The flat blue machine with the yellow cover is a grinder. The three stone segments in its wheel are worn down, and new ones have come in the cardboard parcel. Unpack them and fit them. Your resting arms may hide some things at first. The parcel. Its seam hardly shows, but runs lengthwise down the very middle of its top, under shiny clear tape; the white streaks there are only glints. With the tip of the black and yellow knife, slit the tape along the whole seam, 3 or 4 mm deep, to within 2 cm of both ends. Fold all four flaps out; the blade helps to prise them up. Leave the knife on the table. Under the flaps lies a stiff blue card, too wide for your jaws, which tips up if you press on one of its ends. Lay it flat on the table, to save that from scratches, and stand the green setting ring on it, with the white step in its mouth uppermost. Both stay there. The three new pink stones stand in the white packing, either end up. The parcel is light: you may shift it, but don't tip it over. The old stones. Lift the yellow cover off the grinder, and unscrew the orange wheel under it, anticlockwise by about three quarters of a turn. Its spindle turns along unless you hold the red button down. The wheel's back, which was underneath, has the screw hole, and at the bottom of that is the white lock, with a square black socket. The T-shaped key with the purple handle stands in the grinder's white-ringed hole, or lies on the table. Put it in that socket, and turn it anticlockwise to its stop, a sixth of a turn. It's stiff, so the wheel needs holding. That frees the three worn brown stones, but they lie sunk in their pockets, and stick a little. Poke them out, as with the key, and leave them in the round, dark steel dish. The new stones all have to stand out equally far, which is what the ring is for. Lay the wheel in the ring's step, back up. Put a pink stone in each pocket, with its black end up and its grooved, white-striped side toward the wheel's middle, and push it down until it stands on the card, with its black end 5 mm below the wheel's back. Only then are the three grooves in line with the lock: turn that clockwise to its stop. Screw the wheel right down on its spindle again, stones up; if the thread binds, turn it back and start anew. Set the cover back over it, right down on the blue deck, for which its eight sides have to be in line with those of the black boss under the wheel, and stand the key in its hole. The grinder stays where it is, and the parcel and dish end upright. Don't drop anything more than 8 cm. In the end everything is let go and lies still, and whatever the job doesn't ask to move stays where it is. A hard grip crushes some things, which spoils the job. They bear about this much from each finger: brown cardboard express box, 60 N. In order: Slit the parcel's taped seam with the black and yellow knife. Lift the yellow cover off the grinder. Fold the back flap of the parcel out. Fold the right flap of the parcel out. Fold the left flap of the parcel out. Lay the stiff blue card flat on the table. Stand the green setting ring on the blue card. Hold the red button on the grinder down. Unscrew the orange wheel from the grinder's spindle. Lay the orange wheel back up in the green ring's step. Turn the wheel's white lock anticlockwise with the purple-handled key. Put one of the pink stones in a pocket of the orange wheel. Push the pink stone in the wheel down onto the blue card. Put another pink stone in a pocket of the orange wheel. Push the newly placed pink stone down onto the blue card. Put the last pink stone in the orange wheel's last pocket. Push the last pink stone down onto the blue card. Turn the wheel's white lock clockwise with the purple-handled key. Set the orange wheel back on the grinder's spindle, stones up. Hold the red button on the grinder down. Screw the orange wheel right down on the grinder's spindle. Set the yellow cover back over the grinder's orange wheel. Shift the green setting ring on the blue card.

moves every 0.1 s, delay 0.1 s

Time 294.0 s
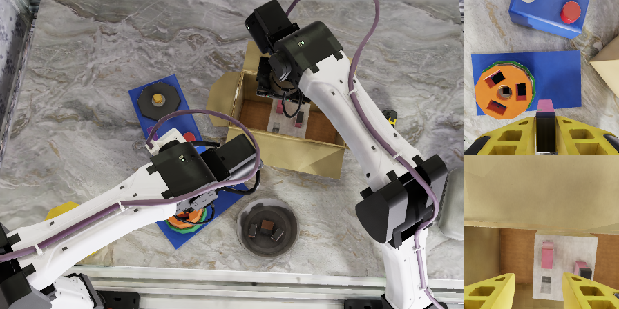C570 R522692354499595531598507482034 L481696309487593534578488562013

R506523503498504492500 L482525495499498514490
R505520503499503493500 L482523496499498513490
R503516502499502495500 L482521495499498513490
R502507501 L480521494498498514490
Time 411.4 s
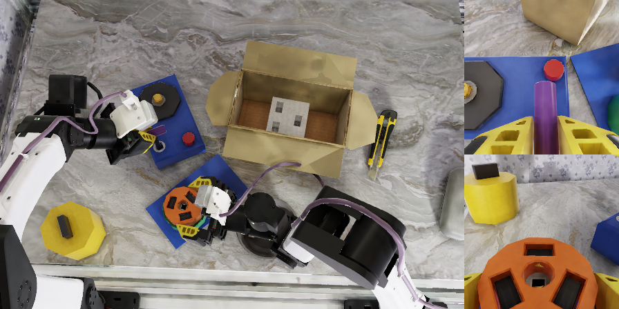C570 R472722303405519524525501597078 L457704337564570530541500409015

hold
R500499500 L501504502501500500490
R500498500 L501507504502500500490
R500497500 L500511504
R500496500 L499512504
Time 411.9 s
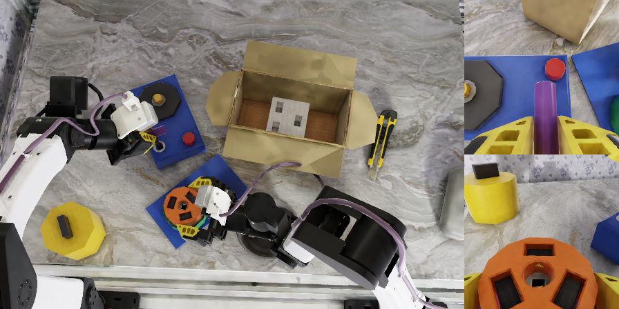C570 R472722303405519524525502597078 L457706337564570530541501409015

R499495500 L500513501500499500490
R499495500 L500513498499500500490
R499494501 L500508499
R499493502 L500504501
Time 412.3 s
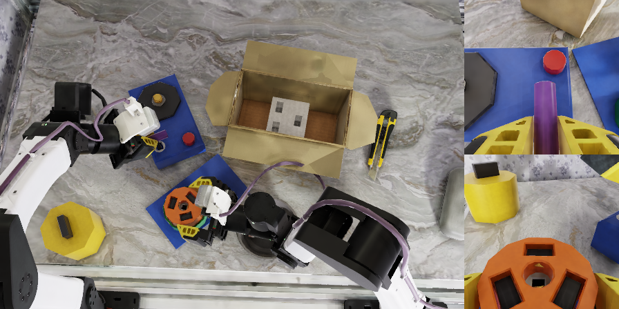C570 R472721303405520524525502597078 L457711336564571529541500409015

R499494501
R499495500500500501490
R499490500 L499500500500499499514
R499485501
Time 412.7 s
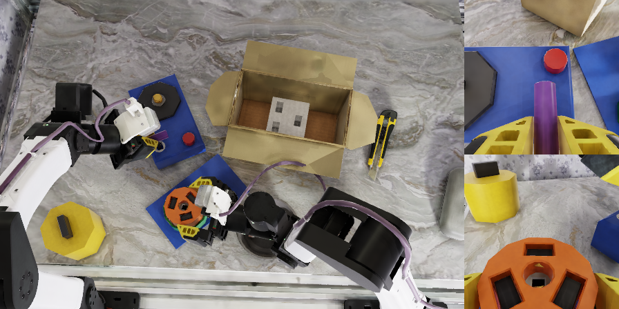C570 R472721303405521524525502597078 L457711337564571530541500409016

R499481501 L500502494497499499521
R498477502 L502503489494500499509
R496474502502500504490 L495488490496500500505
R495472503503500505490 L488474491498500500500
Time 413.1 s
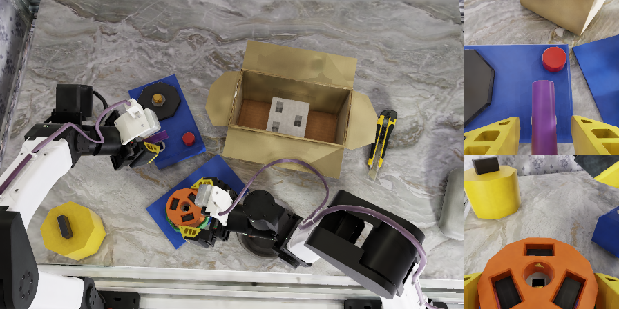C570 R474721302406526523525504597078 L457712336564571529541500409036

R494469503504500506490 L484459493501500499500
R493469504504500508490 L486456497504500499500
R493458505505500509490 L493464496504501499500
R492447506506500510490 L501478493502503498500
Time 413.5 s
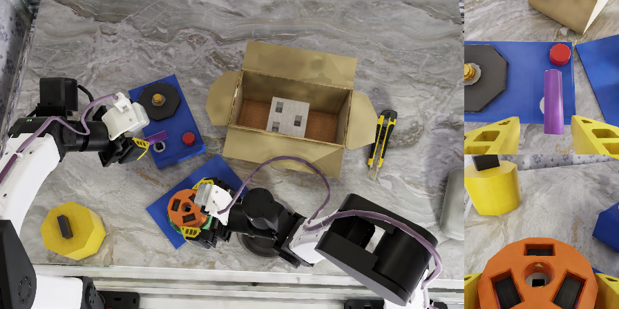C570 R474721302407530523526505597078 L452706336563571531543500410036

R491437505506500510490 L502485492500502498500
R489430506507499512490 L502485495
R483439508500502510490 L498482499505495495508
R476449510492504508490 L494479503510488492508
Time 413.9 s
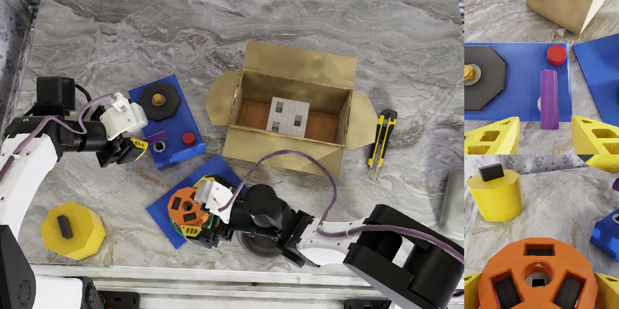C570 R476713301408532522526507596078 L452705335563572530543500410038

R471454513486506507490 L486480502513482489511
R470454515483508506490 L480483503515479487508
R472451516483508506490 L474490498513479487512
R473448518484508507490 L471495492511480487508
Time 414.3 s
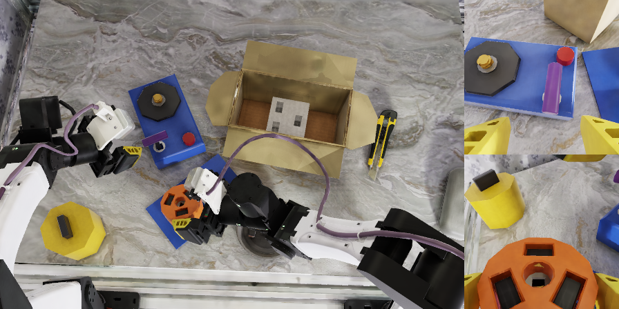C570 R472711302411541520531524592078 L447703333562563546558503418052

R477448517489506508490 L477495492508485489500
R478448519489505508490 L479496488507487489508
R478447519489503508490 L480498483506487489508
R478446520490503509490 L481501479504487489500
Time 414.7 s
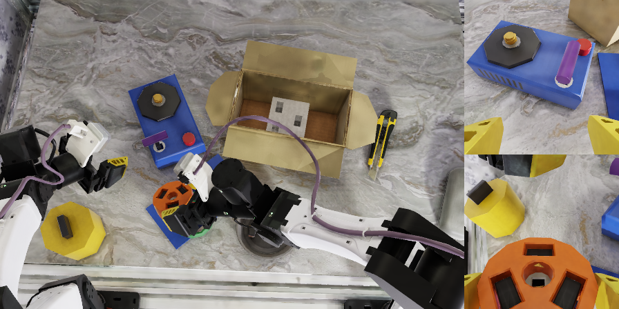C570 R468708304414549516538539583078 L438705328558555560572499431063

R477446525487503509490 L485498476504486489508
R477451527484502508490 L488494475505484488508
R477457529480501507490 L497489473505481487510
R477465529478501506490 L505486475503479486507
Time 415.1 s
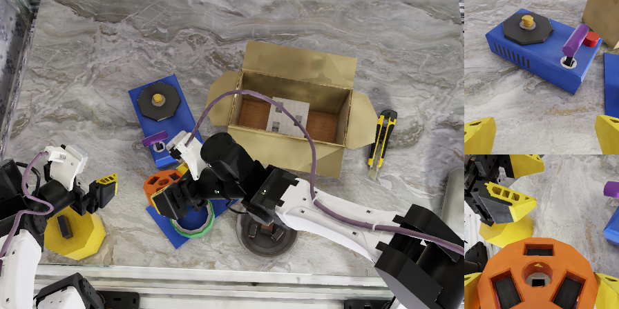C570 R465699309414551511541553574078 L432707319551549571583492445073

R479475526476500505490 L515481481502479485510
R480479523475500505490 L518482486499476484507
R479480521475500506490 L522483491498474483509
R480480520475500506490 L519481496499470482506
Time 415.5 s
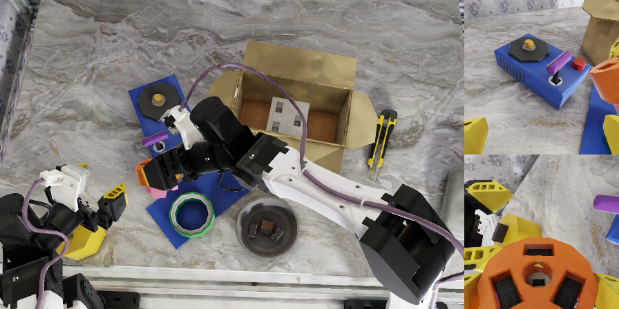C570 R462697316415553501545570555078 L439698312544535582589490456085

R480479520475500507490 L512483502499466481506
R481480519476500506490 L501483507501460481500
R484480515483500507490 L484485512502461485500
R486481513483500506490 L482478514508460484500
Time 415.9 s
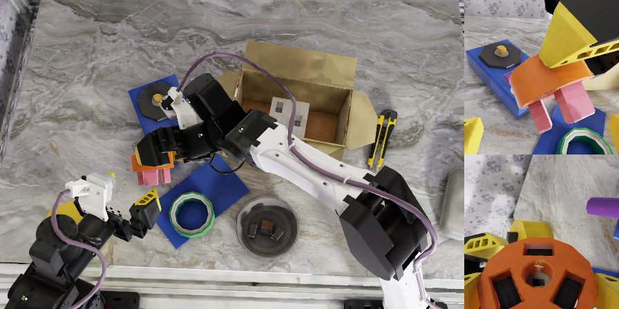C570 R459697321416553490547582533078 L453694308541533585591477465091

R486480512483499505490 L485471515512461483500
R485479513486499506490 L486470514513466484500
R487480515486499504490 L487470513514467482500
R490481513485500503490 L485468512515469480500
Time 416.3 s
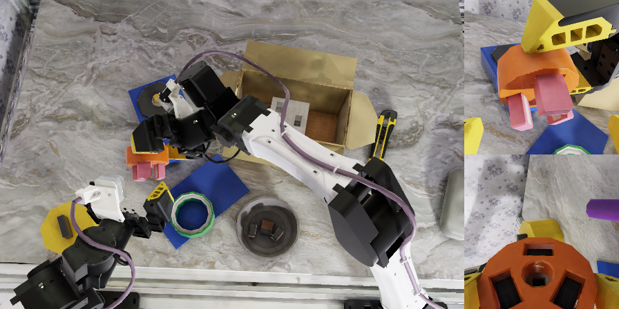C570 R457696323416551482549586516078 L456693309524530592595471485091

R490481512486499503490 L491470509515473480500
R491482511488499503490 L491474506514477482500
R491482510489499503490 L490478505513479485500
R490482511491499504490 L490481503511481487500
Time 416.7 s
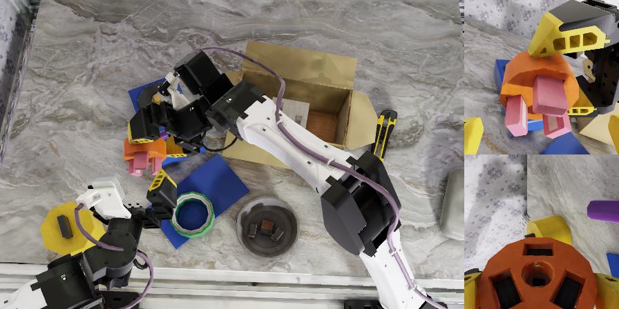C570 R456694325417551476552585503078 L457690311509521597593463499091

R491482511492499505490 L492485502510483489500
R492482511492499505490 L492488501509484490500
R493484509495498505490 L492488500508487490500
R494486507497498506490 L491488500507489491500
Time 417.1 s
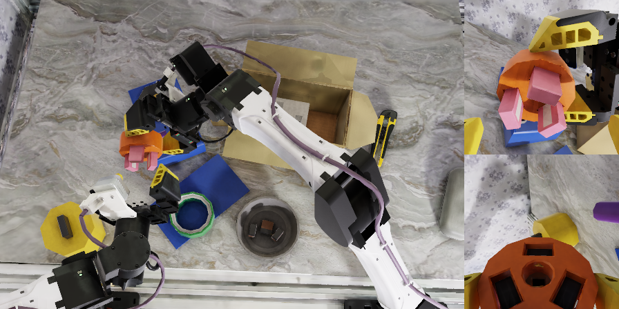C570 R454692327418550473553584494078 L457689312500515599591458507091

R495488505499498506490 L490489499506492492500
R495488505500498507490 L492491499504493494500
R494488506501498507490 L492493499503494495500
R494488506501498508490 L493494499503494496500
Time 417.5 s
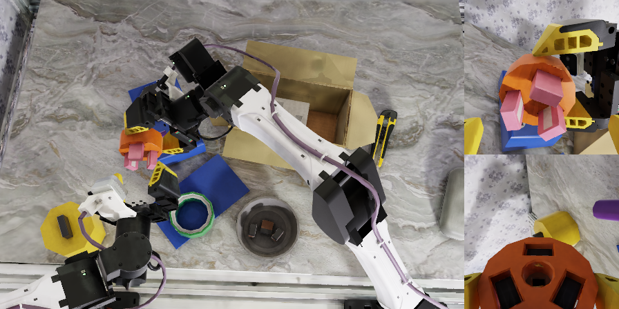C570 R455692327418550472554584492078 L456687312497513599589454509091

R494488506501498507490 L494494499503495497500
R495491506502498506490 L496495499502497498500
R495492506503499505490 L498497499
R496495503503499503490
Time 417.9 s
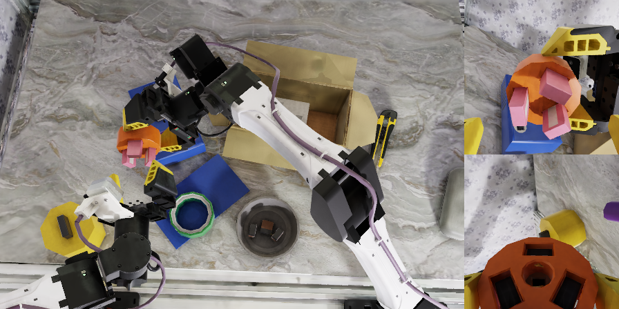C570 R454690328417546470551586491078 L455686312493511599587452512091

R497497501
R498499501
hold
hold
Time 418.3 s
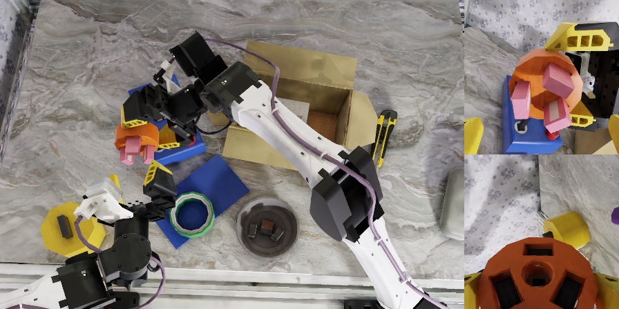C570 R453689329416545471549587493078 L455686312492511599587451512091

hold
L501496505502501497500
L501493510504502494500
L501494514504502495500
L501499516503504498500
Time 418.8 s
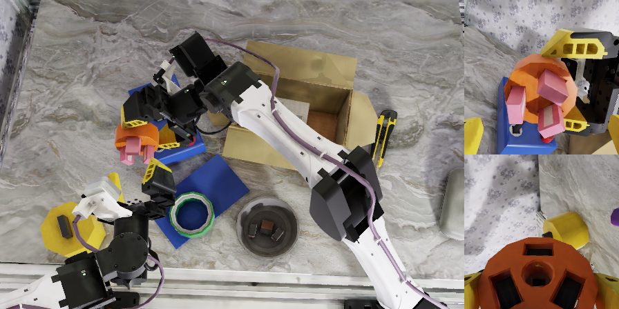C570 R453689329416545471549587493078 L455684313492509599584447511091

L503506516501505502500
L503507516500505503500
L504506516500505503500
L504505517500505503500
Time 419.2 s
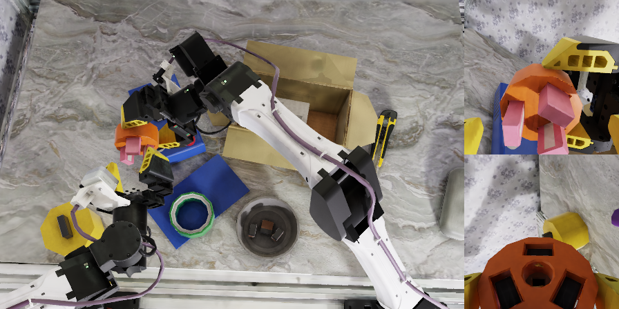C570 R453689329416545471549587494078 L454684318492508599583446511092

L504504517500505502500
L504503517500505502500
L505501516501505501500
L505499514501504500500
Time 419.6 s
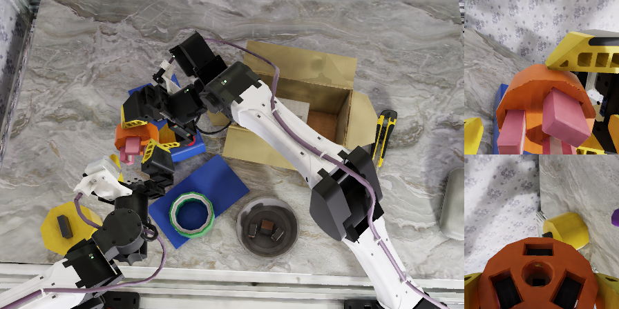C570 R453689329416545471549587494078 L453687323492509599585449512092

L505496512502504500500
L504495511502504500500
L504495512501503500500
L504497512501503501500
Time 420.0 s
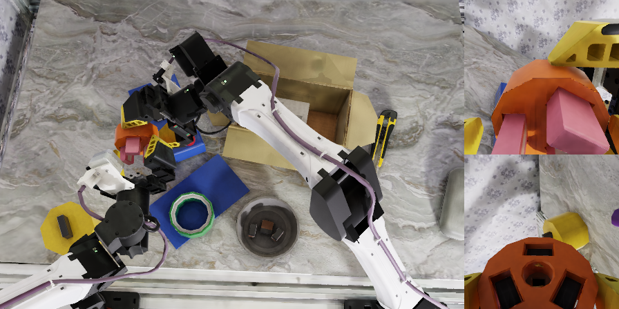C570 R453689329416545471549587494078 L453689325493511599586450512092

L504496512501503501500
L504494509501503500500
L504492507502503499500
L505491506502503499500
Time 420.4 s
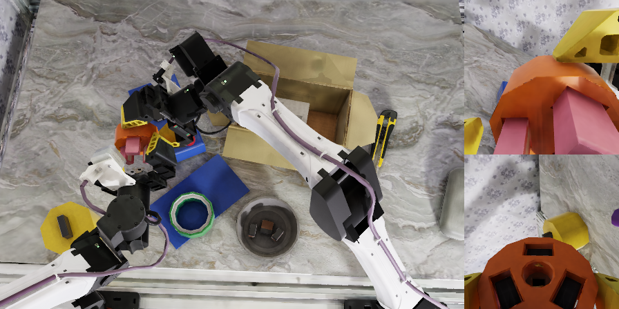C570 R453689329416545471549587494078 L453690327493512599587452512092

L504492505502503499500
L503492505502502499500
L502492505502502499500
L502493504
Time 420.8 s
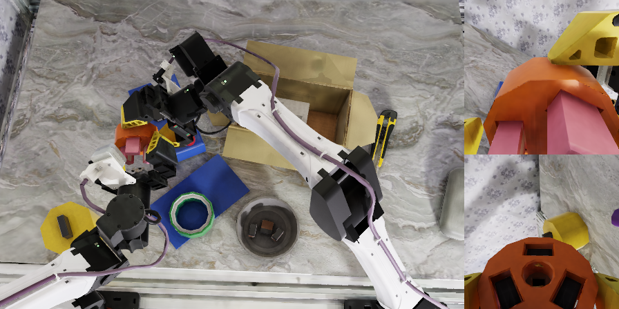C570 R453689329416545471549587494078 L454690328494512599587451511092

L502495503
L502498501
hold
hold
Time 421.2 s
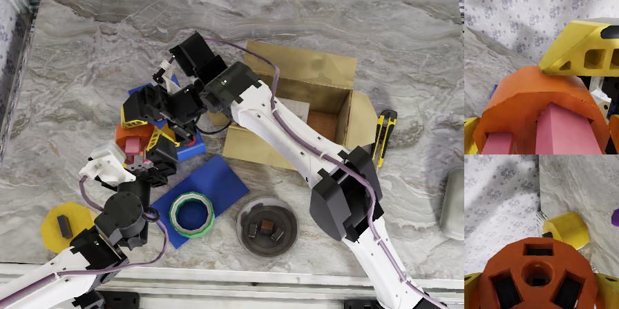C570 R453689329416545471549587494078 L455688329495511599586451509092

L500500500500500501460
L499500500500500501460
L502499500501501500460
L502500499500501500460
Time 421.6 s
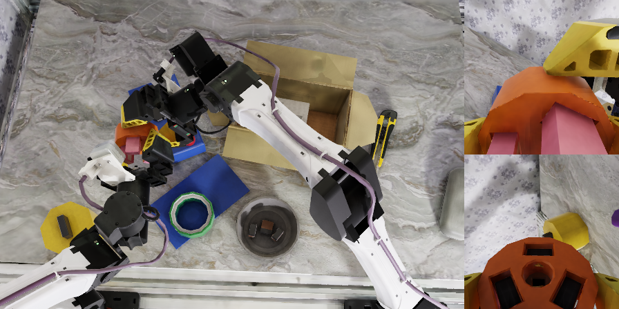C570 R453689329416545471549587494078 L454688329494511599587451510078

L502500499500501500460
L501500500
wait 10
R502502498498501498516
R504504497497501497516
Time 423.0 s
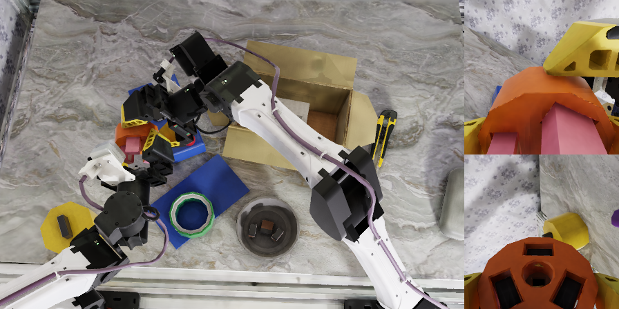C570 R453689329416545471549587494078 L454688329494511599587451510078

R516498501496501497514
R529491505496501497500 L497499499
R532490505496500496500 L495499499501496499490
R541482507496500497500 L495498499501496499490
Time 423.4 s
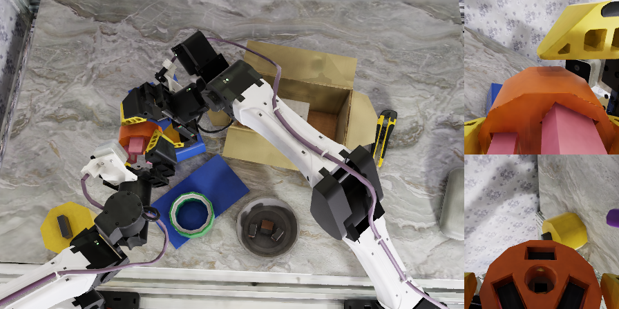C570 R455689330416546471550586493092 L456689329498512599587452507078

R545472506497499499500 L494498500501496499490
R539471502 L494498500501496499490
R529468497506497499495 L487497497496496496490
R519466493515496498495 L481496495491497494490
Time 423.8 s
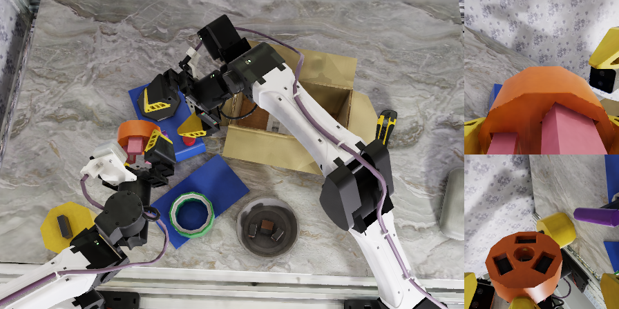C570 R466687336416547472551585490091 L455689329496512599587452509078

R514467491522496496492 L478493493488498491490
R514470493526497493495 L480490495486499489490
R514475493527497491491 L486497495483501489490
R513479493528497489494 L488504494481502489490
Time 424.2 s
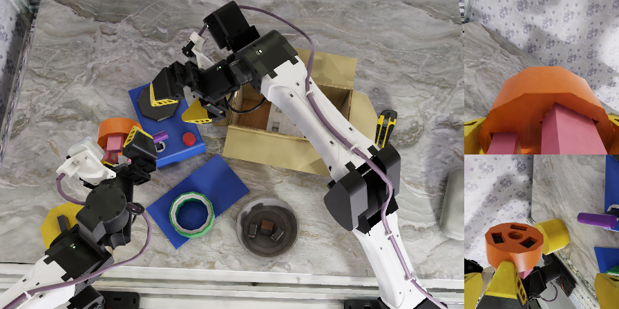C570 R468680338418553480553585509082 L446684328491519598582446518078

R514487493527498487490 L490506494481501489490
R515492494526498485493 L492504494482500488490
R516498494525498483489 L495501496483498487490
R516504494524497481493 L496499498485497486490
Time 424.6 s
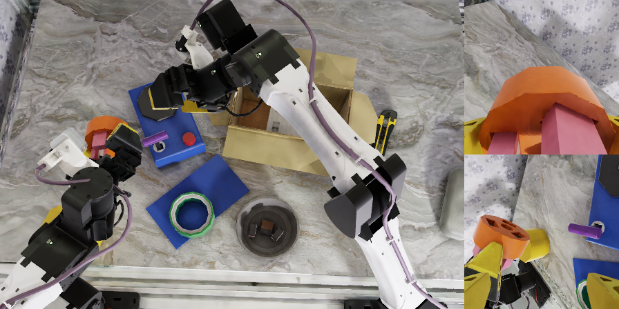C570 R469678337424564492560574531069 L441683327490535593576443529078

R517511494523496479489 L497500500485495486490
R518516492522494478492 L497502501486495486490
R519520491521492477488 L499502501486494486490
R520525490519491475492 L499500502487493486490
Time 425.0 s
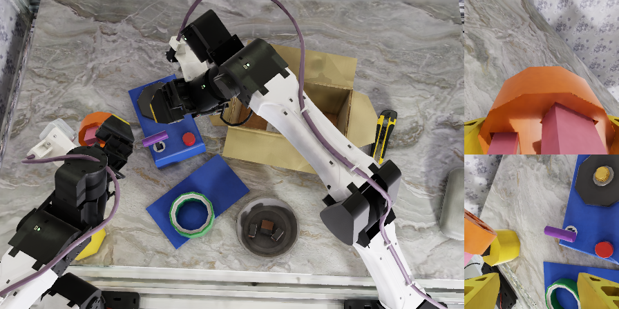C570 R470683337436576503568555548055 L439682328489548587567439542078

R521529490517489475489 L501500503487492486490
R521531489516488475492 L501500503487492486490
R521533490516487475489 L501501502487491487490
R520531490516486475493 L500502501486492487490
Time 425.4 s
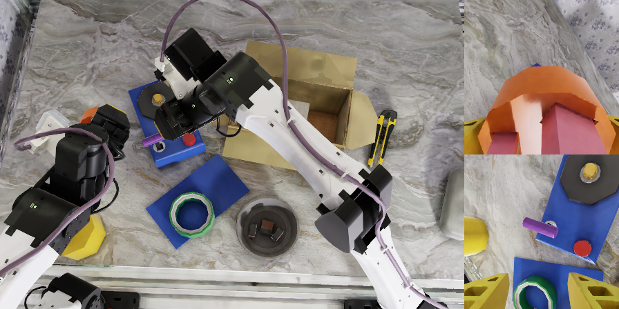C570 R471690334449586510570534563041 L439682330488559580557438555078

R519521491518485478490 L500502500485492488490
R518514492519484480493 L499503499484492488490
R518508493520484482490 L500505498483493489490
R514495498524484486493 L500507497482494489490
